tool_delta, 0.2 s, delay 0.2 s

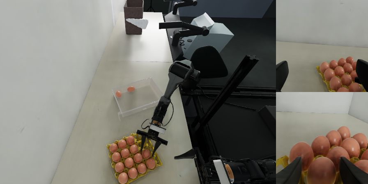R 48 668 207, -36 18 -92, -93 -8 35, 52. L 149 512 83, -99 12 -3, -4 -5 100, 98. Camera 736, 0 75 67, 100 0 0

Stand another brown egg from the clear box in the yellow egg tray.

R526505481495492498501 L500500500
